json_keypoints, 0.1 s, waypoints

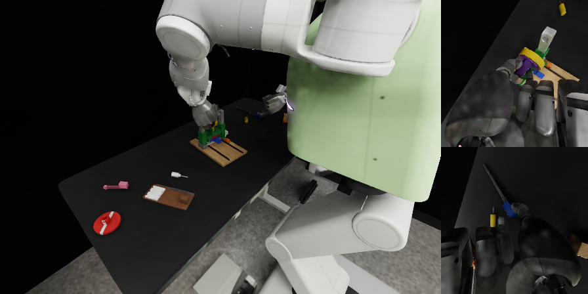R 461 -383 48, 83 -16 -53, -19 -98 0, 34, tips -47 -75 198, -45 -117 199, -24 -79 96, -4 -83 91, 16 -88 80. L 500 34 151, 40 -76 -51, -71 9 -70, 17, tips -42 81 194, -42 107 195, -25 76 99, -5 79 94, 14 82 85. Camera -67 610 564, 53 -62 -57, -76 -65 0
{"right": {"points": [361.3, -363.8, 112.3, 466.2, -356.0, 48.5, 456.2, -409.2, 48.5], "thumb": [-47.5, -74.6, 197.9], "index": [-44.9, -117.0, 198.6], "middle": [-23.9, -78.6, 96.1], "ring": [-4.3, -82.7, 90.8], "little": [16.3, -88.3, 79.6]}, "left": {"points": [451.2, 125.5, 212.3, 486.5, 35.8, 138.4, 513.0, 32.5, 164.5], "thumb": [-41.5, 81.1, 194.3], "index": [-42.1, 107.4, 194.8], "middle": [-24.8, 76.3, 99.4], "ring": [-4.7, 78.7, 94.2], "little": [14.1, 82.2, 84.5]}}

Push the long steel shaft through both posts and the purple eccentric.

{"right": {"points": [371.2, -363.7, 99.4, 476.3, -353.0, 35.3, 465.7, -410.9, 35.3], "index": [-45.3, -118.0, 198.8]}, "left": {"points": [450.2, 125.9, 211.1, 492.7, 35.2, 144.3, 506.7, 33.5, 158.5], "thumb": [-42.0, 80.1, 194.8], "index": [-42.2, 107.8, 195.0], "ring": [-4.8, 78.8, 94.1]}}
